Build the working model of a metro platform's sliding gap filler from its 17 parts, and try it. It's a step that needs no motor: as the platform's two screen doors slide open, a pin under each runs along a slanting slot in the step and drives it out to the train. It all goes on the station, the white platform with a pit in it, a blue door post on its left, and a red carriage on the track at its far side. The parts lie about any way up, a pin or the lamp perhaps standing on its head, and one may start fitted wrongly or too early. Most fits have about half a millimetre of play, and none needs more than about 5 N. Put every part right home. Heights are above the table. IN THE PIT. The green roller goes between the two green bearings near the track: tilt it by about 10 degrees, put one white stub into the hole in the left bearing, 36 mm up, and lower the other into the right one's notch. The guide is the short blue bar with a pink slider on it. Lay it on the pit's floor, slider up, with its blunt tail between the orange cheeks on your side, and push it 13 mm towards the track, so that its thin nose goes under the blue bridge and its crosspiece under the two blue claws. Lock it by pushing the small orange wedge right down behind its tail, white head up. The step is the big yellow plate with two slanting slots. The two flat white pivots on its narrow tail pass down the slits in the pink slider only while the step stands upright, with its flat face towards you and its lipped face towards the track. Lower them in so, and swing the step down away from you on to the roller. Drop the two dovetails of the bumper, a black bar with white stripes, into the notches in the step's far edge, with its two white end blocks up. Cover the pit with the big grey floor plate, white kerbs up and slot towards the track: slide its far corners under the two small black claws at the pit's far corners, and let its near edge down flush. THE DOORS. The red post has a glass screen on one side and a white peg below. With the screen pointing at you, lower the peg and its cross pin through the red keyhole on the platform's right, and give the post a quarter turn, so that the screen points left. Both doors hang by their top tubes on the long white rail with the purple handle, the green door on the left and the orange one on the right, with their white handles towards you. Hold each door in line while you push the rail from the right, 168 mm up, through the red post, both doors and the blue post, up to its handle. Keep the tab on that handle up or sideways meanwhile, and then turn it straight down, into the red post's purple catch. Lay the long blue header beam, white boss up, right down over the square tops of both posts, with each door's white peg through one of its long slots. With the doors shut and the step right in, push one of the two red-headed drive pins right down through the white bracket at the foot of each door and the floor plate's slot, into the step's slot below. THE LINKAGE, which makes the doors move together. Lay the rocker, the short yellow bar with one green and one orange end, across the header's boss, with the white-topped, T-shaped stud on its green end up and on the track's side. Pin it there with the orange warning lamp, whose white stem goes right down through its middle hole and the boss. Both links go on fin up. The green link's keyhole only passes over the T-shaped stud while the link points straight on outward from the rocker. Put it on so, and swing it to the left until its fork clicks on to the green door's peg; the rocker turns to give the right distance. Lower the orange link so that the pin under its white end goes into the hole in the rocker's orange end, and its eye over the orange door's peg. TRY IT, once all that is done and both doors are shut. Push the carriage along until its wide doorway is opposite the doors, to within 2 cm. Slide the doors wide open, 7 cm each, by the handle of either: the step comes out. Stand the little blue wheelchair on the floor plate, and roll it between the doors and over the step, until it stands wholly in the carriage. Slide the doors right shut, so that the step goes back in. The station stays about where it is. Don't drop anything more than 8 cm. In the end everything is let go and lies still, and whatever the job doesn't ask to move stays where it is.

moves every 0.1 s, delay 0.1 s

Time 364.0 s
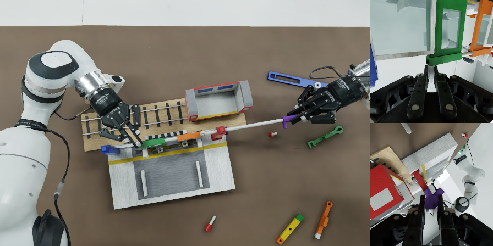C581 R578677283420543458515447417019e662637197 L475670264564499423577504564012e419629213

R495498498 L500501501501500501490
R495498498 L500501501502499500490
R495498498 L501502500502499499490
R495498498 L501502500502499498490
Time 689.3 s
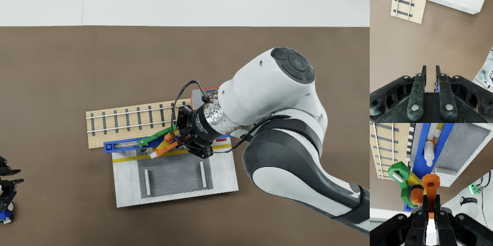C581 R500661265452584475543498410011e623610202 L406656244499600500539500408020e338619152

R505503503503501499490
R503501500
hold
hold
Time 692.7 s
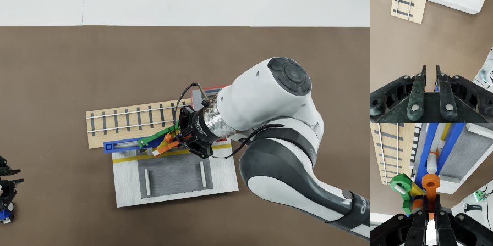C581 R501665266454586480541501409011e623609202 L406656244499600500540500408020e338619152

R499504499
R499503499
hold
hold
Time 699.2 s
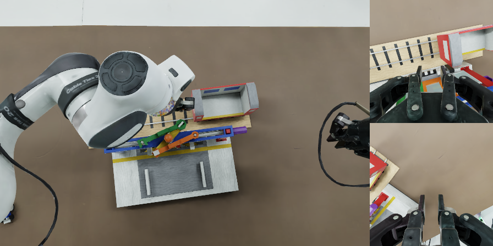C581 R596653266495600499577503436020e659602165 L500676292519598506598481498037e401612203

R515515493500493495500 L547512518493488494500
R505514493499494497500 L533514511494493495500
R499514494499495498500 L521507505495496496500
R497513494499496498500 L513500502496497496500
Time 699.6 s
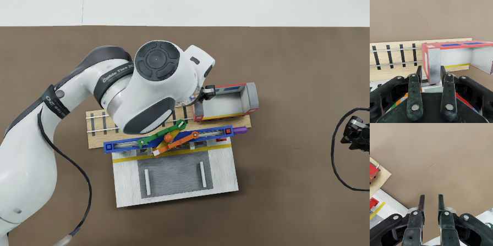C581 R603653265498600501579502439020e662603162 L512682298522597505597478511037e413619208

R497513494499496498500 L510493501497498497500
R498514494498497498500 L510490499498498497500
R498512495499497498500 L511490497498499498500
R499509498 L511491496498499498500
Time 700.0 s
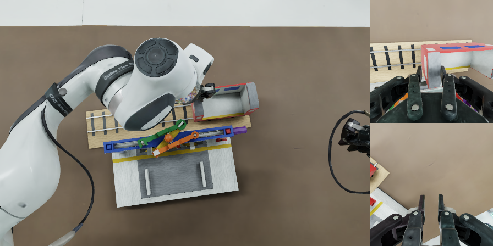C581 R602655264499600500581501441020e662603162 L513683299523597504596476512037e414621209

R501505500 L510492496
R501502502 L507494497
R501501503 L503498498
R500500503
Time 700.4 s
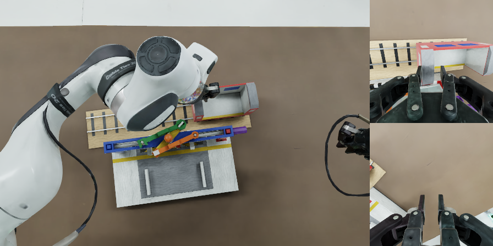C581 R602657263501600500582499442020e662603162 L516680298525597504596475513037e415621209

R499500503 L498502500
R499500502 L498502500
L499502500
hold
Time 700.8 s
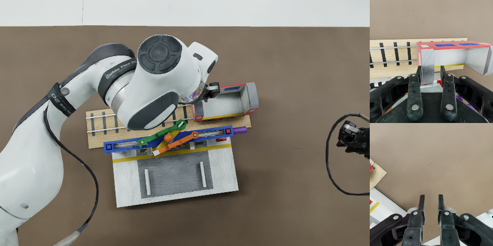C581 R602657264500600500581500442020e663604162 L515681298525597503596475514037e416621209

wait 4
L499510500
L499520499
L499527499
L500531499
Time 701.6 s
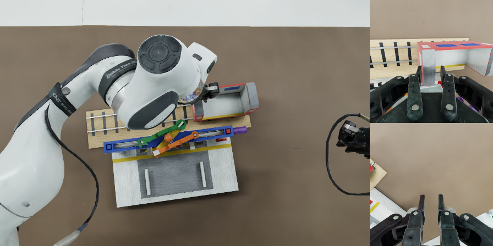C581 R602657264500600500581500442020e663604162 L515683298525597502596475514037e416622210

L496524499
L492516499
L482507499
L475503498503501500500
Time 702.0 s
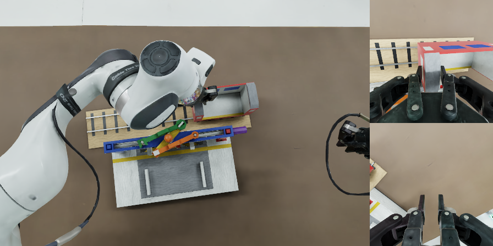C581 R602657264500600500581500442020e663604162 L515690298525597500596475515037e414624211

L470501497503501500500
L466500495503501501500
L471500495504501502500
L479500494504502502500
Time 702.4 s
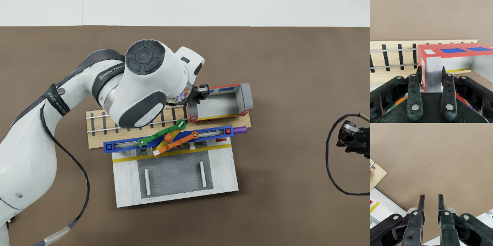C581 R602657264500600500581500442020e662604162 L509690299528596500595473516037e409623211

L486500493504502503500
L491500493503502503500
L492500493503502503500
L492500494503502502500
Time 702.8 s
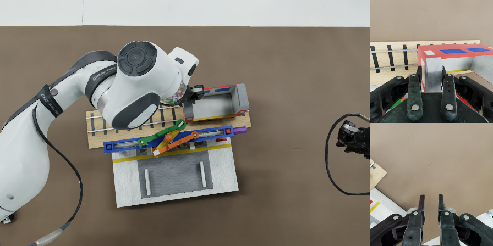C581 R602657264500600500582500442020e662604162 L507690298527596501595473515037e407621210

L492500495503502502500
L493502495502501502500
L496502495
L499503497
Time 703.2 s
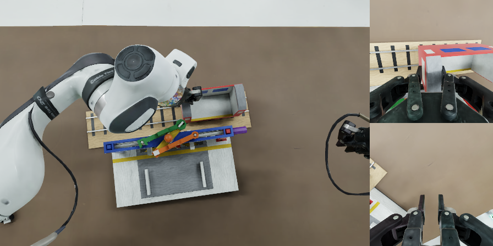C581 R602657264500600500581500442020e662604162 L505689297526597503596474514037e405619209

L501503498
L502502500
L502501502
L502500503
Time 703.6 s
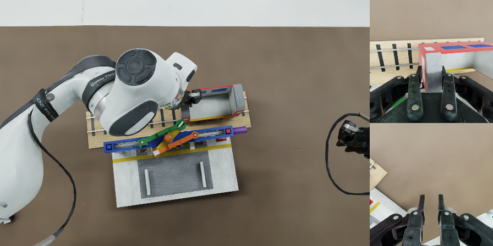C581 R602657264500600500581500442020e662604162 L505690296525597503596475513037e405618208

L502500503
L502500503
L502500503
L502500503
L502500503
L502500502
L502500502
L502500502
L491500500
L480500498
L467500495
L456500491
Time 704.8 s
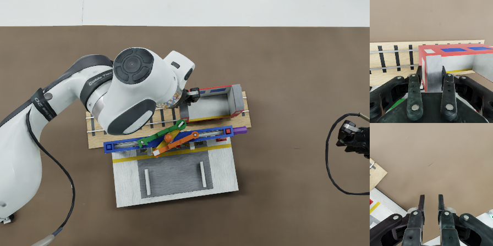C581 R602657264500600500581500442020e662604162 L503690297525597504596475514037e403618208

L449500486
L445500482
L445500479500503502500
L446500477500503502500
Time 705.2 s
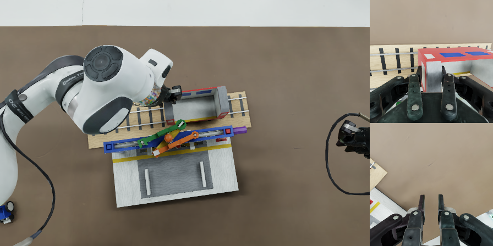C581 R602657264500600500581500442020e662604162 L491690298527596503595473516037e394616206

L453500478500503502500
L461500479500503502500e479474472
L469501480500503502500e486476475
L475501482501503502500
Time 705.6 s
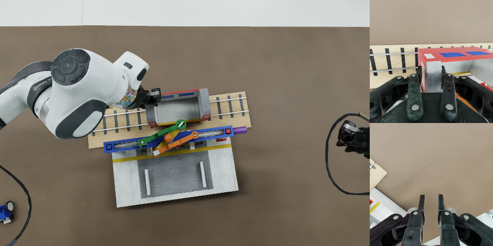C581 R602657264500600500581500442020e662604162 L478689296528596503595472516037e385613201

L479501483501502503500
L480501483500502503500
L484501483499503502500
L488501484499503502500
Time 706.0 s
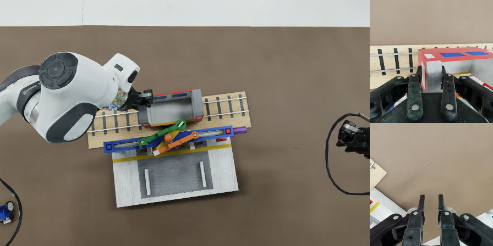C581 R602657264500600500581500442020e662604162 L473689295527596504595473516037e383610198

L492501485499503502500
L494501485499503502500
L494501485499503502500
L494500486500502502500
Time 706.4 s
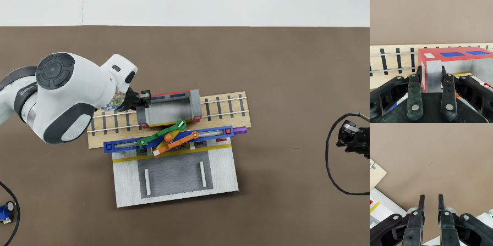C581 R602657264500600500581500442020e662604162 L472690295527596504595473515037e382610197

L494499488
L494499492
L496500495
hold
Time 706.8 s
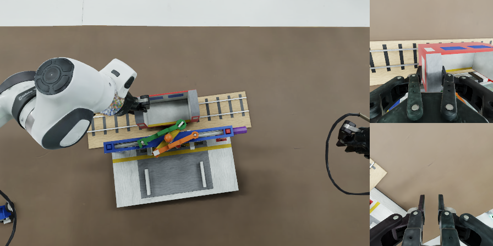C581 R602657264500600500581500442020e662604162 L471689291525597503596474514037e382607195

hold
L502500502
L502500503
L503500503
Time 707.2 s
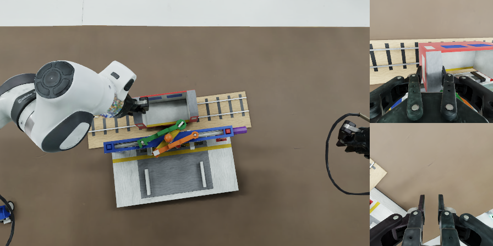C581 R602657264500600500581500442020e662604162 L470689291525597504596475514037e382606194

L502500503
L502500503
L502500503
L503500502
L503500502
L503494502
L504489502
L502476503
L500464504
L497444502501501501500
L495429500503500502500
